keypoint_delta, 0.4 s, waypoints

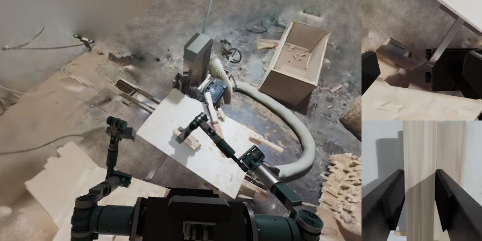R 18 1085 440, -20 96 17, 66 0 75, 26. L -349 1057 406, 2 100 3, 100 -2 -7, 80. Camera 1239, 0 89 46, 100 0 0

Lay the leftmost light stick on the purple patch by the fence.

R620510580534501543510501490 L498499500
